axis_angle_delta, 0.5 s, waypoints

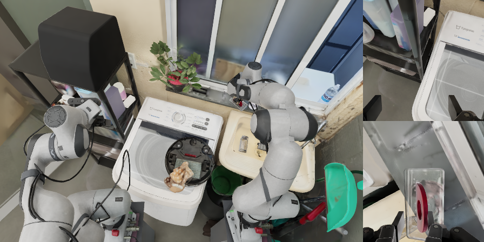R 660 -383 348, 11 -3 -99, 67 -74 9, 34. L 350 389 593, 47 1 -88, 0 -100 -1, 88. Camera -171 9 1438, 53 -1 -85, -1 -100 1

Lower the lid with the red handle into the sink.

right position: 0.8 0.0 -0.8; rotation: 0.00 -0.41 0.91 1.1; gripper: 0.0
left gripper: 8.8
